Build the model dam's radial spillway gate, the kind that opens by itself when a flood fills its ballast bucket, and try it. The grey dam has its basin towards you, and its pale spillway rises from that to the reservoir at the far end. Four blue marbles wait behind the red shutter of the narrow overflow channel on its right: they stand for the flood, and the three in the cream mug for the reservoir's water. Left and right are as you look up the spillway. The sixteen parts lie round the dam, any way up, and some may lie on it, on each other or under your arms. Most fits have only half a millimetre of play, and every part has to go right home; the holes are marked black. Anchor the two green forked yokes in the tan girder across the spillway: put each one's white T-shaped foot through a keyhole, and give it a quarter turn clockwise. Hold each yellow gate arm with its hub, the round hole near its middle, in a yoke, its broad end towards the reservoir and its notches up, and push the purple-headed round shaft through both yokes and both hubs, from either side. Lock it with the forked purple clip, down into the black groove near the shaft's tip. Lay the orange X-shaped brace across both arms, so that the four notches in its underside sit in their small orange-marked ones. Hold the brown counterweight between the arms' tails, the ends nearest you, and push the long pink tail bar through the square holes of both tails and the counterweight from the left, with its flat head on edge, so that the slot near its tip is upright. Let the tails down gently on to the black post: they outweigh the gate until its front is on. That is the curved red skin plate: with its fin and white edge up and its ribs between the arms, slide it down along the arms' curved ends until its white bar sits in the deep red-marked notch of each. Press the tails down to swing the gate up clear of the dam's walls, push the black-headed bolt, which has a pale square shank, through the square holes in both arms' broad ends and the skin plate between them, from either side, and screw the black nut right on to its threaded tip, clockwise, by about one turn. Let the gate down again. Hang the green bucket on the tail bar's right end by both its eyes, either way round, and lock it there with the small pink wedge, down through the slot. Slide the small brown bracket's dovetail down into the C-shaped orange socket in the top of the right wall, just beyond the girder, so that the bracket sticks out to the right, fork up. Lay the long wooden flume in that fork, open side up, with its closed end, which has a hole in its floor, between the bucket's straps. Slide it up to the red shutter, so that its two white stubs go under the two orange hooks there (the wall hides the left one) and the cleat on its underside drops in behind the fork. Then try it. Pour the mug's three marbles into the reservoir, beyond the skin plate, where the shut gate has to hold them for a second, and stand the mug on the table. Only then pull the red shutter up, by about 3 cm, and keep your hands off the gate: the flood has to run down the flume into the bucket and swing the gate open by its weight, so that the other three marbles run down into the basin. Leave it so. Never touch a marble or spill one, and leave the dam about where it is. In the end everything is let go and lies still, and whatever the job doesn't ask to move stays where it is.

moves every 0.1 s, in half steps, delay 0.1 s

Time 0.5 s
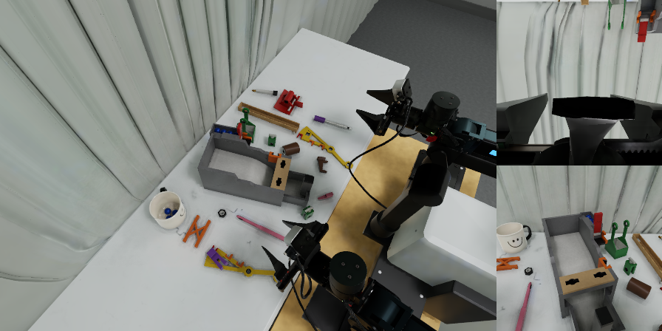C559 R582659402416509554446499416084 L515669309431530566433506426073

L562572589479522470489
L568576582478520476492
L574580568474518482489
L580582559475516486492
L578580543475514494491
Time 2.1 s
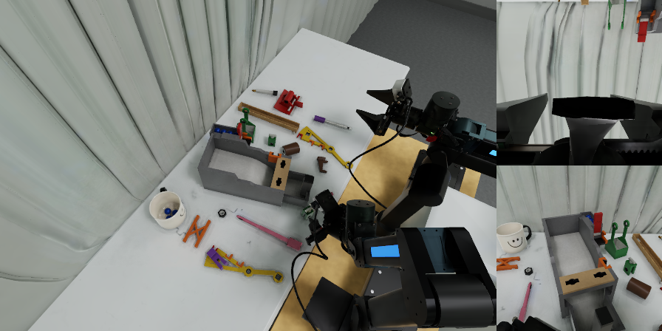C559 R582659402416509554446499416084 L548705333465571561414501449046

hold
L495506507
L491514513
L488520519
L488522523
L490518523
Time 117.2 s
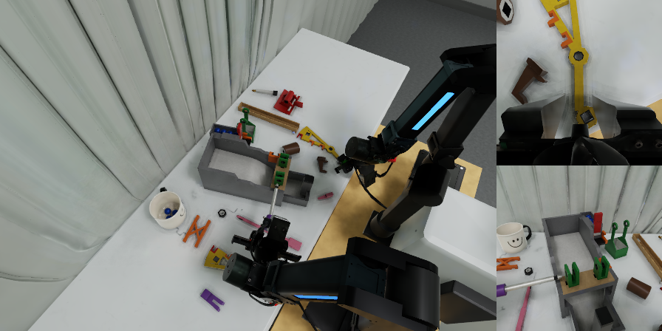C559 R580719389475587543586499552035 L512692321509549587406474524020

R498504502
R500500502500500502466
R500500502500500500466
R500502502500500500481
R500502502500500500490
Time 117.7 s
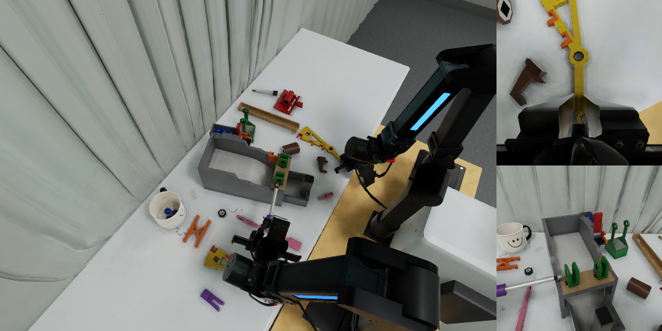C559 R580719390474587543585500552012 L512692321509549587406474524020

R500500500500500500490
R502500500500500500490
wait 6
R500492500
R500484500
R494468501498502502490
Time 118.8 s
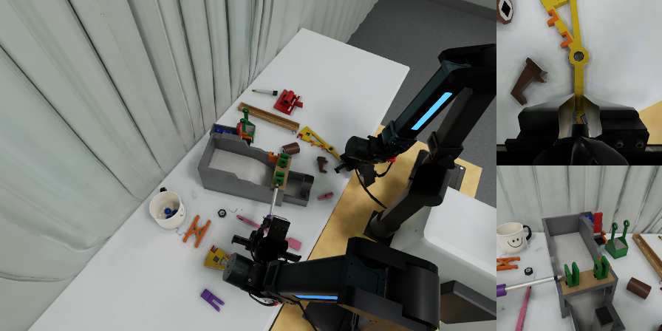C559 R580719389474587542585500552012 L512692321509549587406474524020

R488454499498502504490
R469446489488502517490
R456448478476504526490
R428442464465504539490
R412436458458504548490
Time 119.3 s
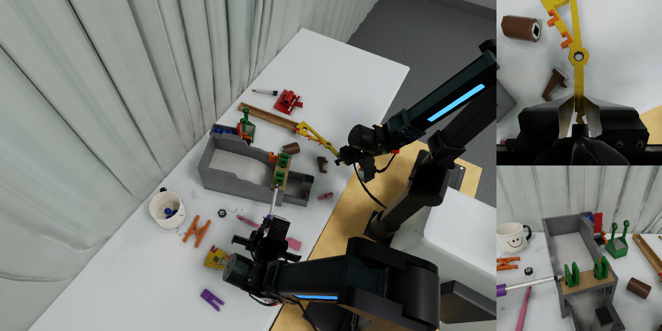C559 R574708386463587533585516551012 L512692321509549587406474524020

R405422454453500553490
R403410455453498557490
R407400454453494555490
R413394454451492553490
R420398455444488545490
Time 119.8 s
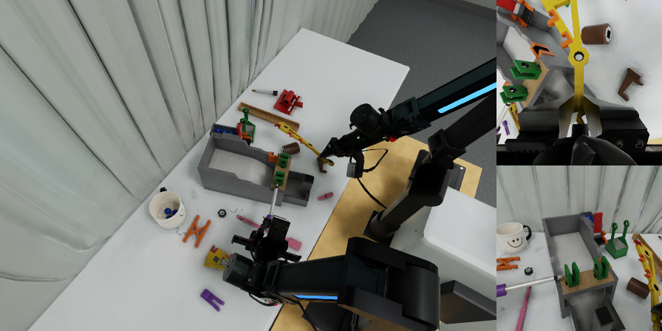C559 R556692377434575506571559539012 L512692321509549587406474524020

R426406457439484540490
R434414460439478534490
R442416463438474530490
R454426458440468522490
R461438451441464513490
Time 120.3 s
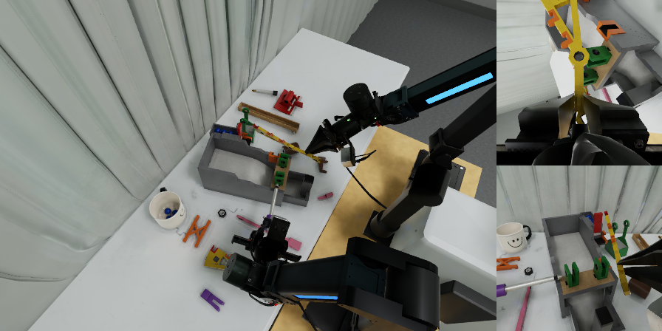C559 R539673367419546462546588508012 L512692321509549587406474524020

R473466444448462499490
R479486442455462490490
R488508453467470491490
R493520467477478492490
R495514484488490497490
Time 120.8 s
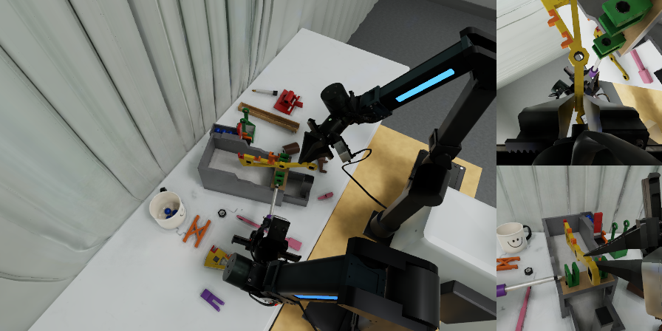C559 R534671355435529430551585489012 L512692321509549587406474524020

R495506492494496503490
R496500496
R498498498
R498494498
R498494498
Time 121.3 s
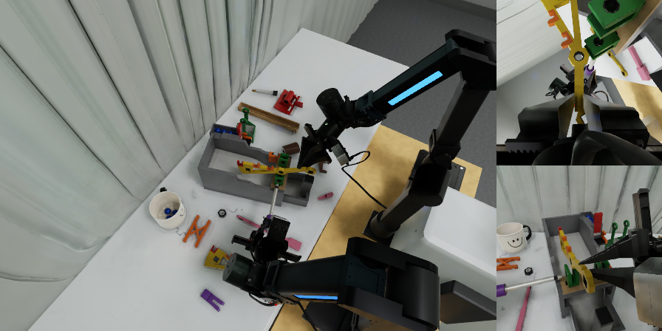C559 R534673354437528428551585487012 L512692321509549587406474524020

R498494498
R498494498
R498496498
hold
hold
hold
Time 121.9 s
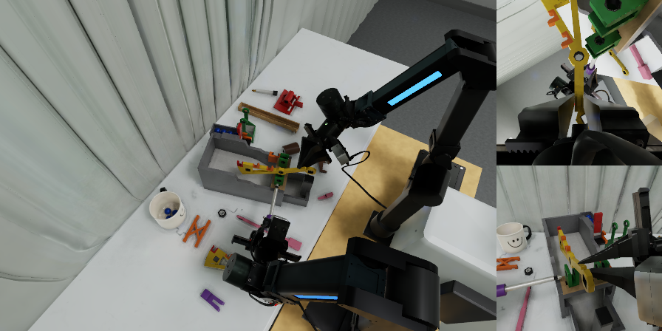C559 R534673354437527427551585487012 L512692321509549587406474524020

hold
R498500500
R496504498
R498504498
hold
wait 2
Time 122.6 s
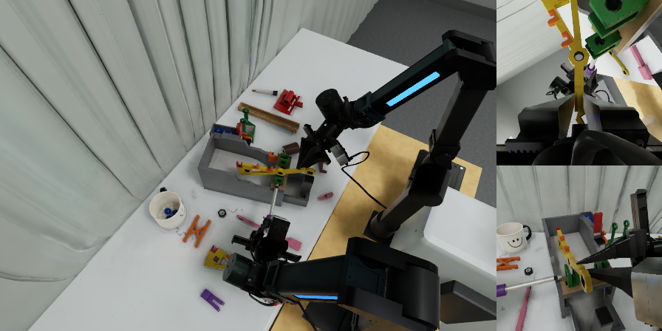C559 R533673353437526427551585487012 L512692321509549587406474524020

hold
R500506502
R500510502
R500514500
R500516500
R500516502
R502516502
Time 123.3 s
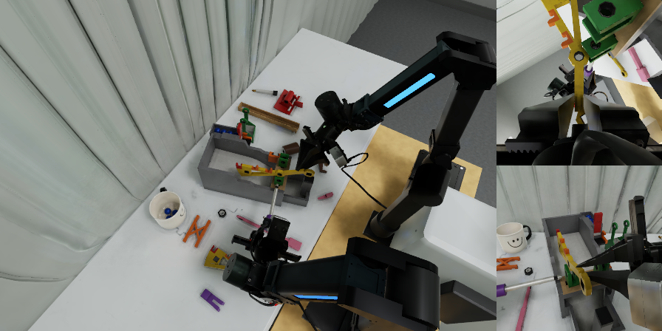C559 R533675353437526427551585487012 L512692321509549587406474524020

R502516502
R502516502
R502516502
R502518500
R502516500
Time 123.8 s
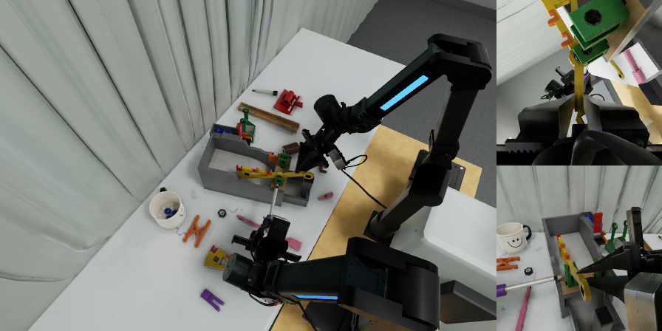C559 R533679353437526427551585487012 L512692321509549587406474524020

R502514502
R502514502
R502510500
R502506500
hold
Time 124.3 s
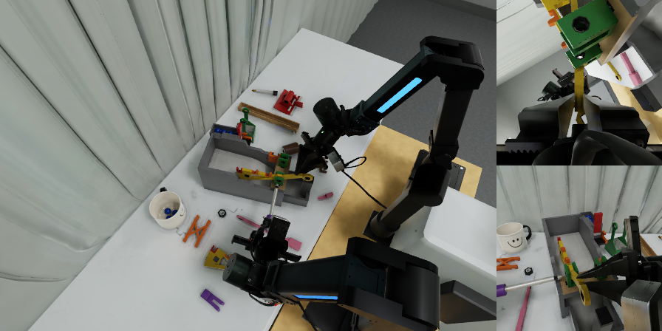C559 R533681353437526427551585487012 L512692321509549587406474524020

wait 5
L500498504502502500490
R500500502 L501498508504502500490
L503498508
L505498506
L504500504
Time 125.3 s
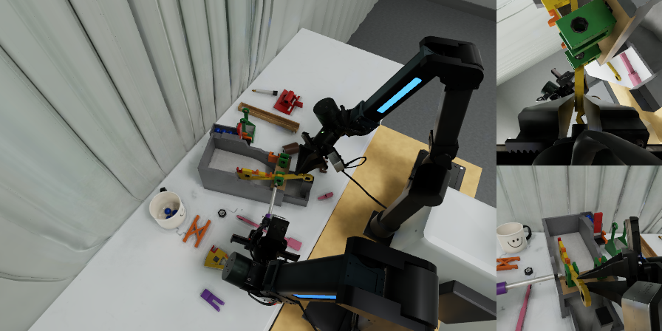C559 R533681353437526427551585487012 L511691321508549587407473524020

L506500501
L506500501
L506500501
L506500501
L506500501
L504500502
hold
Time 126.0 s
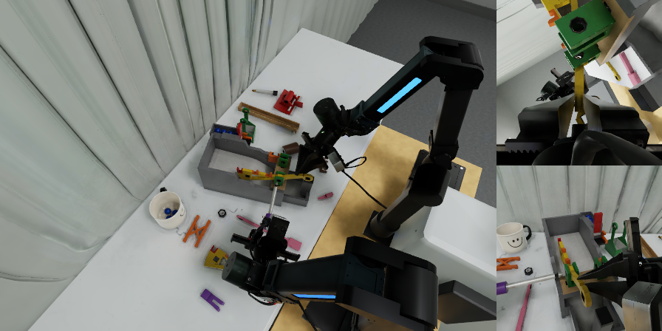C559 R533682354437526427551585487012 L511691322509548587407473524020

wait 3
L502500502
L502500504
L503500506
L501500506
L501502506
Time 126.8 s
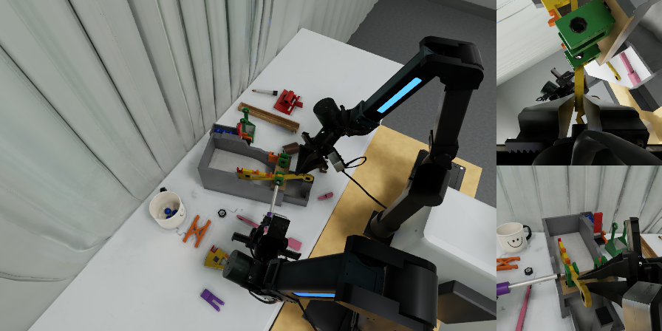C559 R533682354437526427551585487012 L512691323510548587407474524020

L500502504
L498502504
L498502504
L498504504
L498504504
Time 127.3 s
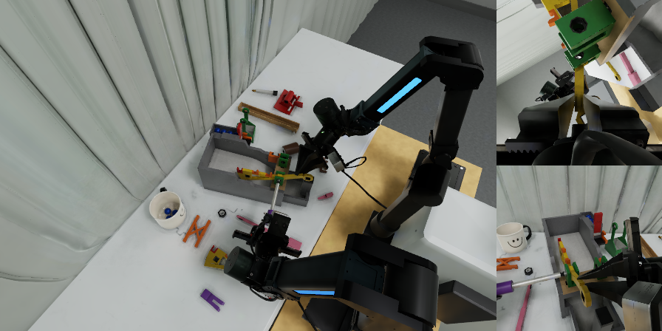C559 R533682354437526427551585487012 L513691324510547588407474525020

L498504504
L499504506
L499502510
L499502512
L499502512
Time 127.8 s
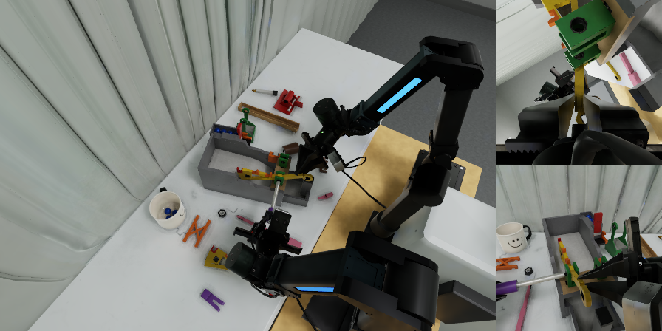C559 R533682354437526427551585487012 L513691326510547588407474525020

L499502512
L499502514
L499502514
L499502512
L499502512
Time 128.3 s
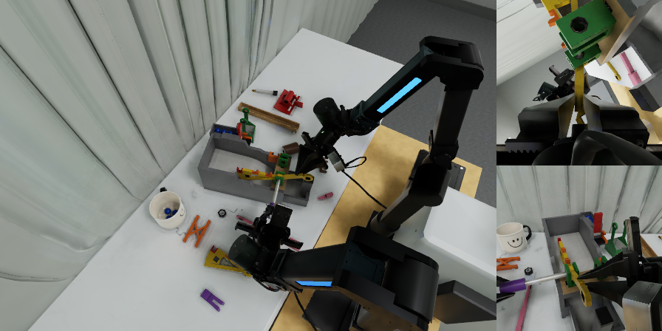C559 R533681354437526427551585487012 L514691329510547587407474525020

L499502512
L499502512
L499502512
L501502514
L499502512
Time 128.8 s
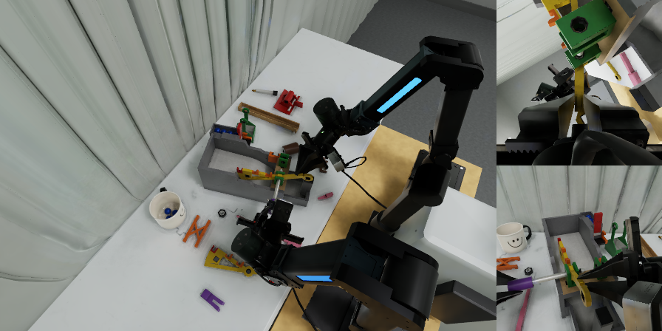C559 R533681354437526427551585487012 L515691332510547587407474525020

L499502512
L499500514
L499500514
L499500512500498500490
L499502512
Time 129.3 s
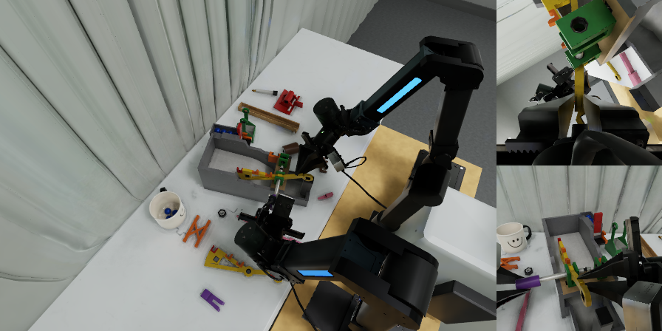C559 R533681354437526427551585487012 L516691336510548587406475525020

L499500508
L496500504
hold
L496500500
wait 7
R500500500500500500514 L496500500500500502514
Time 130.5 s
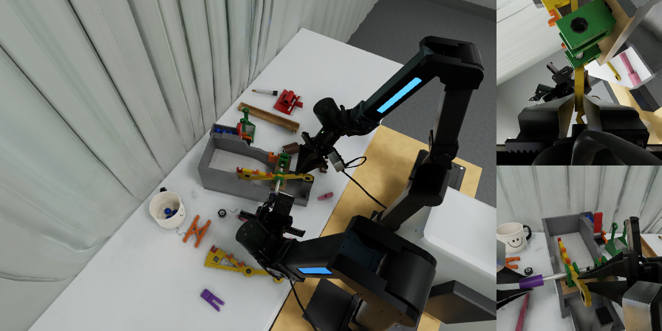C559 R533681354437526427551585487012 L516691337510547588406475524020

R500500500500500500510 L496500500500500502510
R500500500500500500506 L498500500500500502507
hold
hold
hold
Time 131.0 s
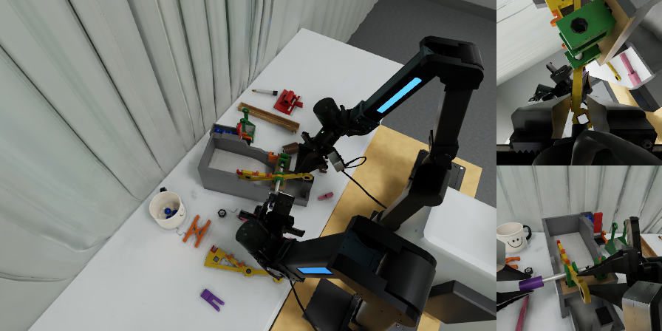C559 R533681354437526427551585487021 L516691337510547588407474524029

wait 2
R502500502
R504498502 L498500498
R513494515 L497494486
R523492528 L498488474
R528486544497508492500 L493486465495496494500
R529480552495516484500 L492488459491492489500
R522476564489532473500 L484506461482482478500
R515476573485546463500 L477522466473472468500
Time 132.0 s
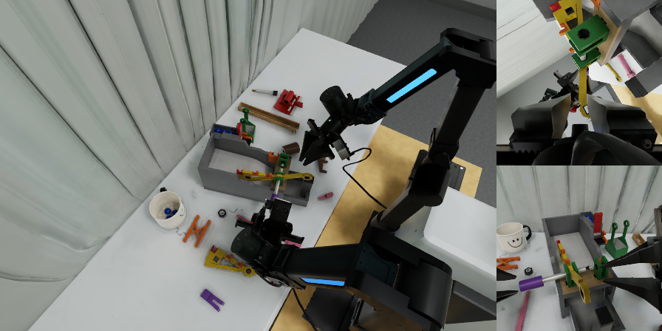C559 R538677363432529433554582481021 L513689330507551586405479521029

R513476579478558460506 L471540469462462461505
R516478583474564460506 L469548467458454458505
R522478582472566462506 L470548463456450458506
R530478582471568467500 L474546458456448460500
R538478581467570471500 L478542454457448464500
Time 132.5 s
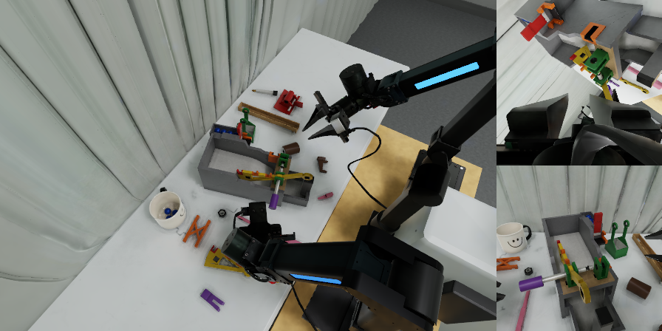C559 R541670383417542464555561443028 L506698322500574567401508490036

R543478580468570475500 L481540449457446466500
R551476576466572481506 L483532445455444470505
R555476573467572487506 L485528441455444472505
R561476571467572493505 L488522437454444476506
R566476568467574495500 L490520435452444478500
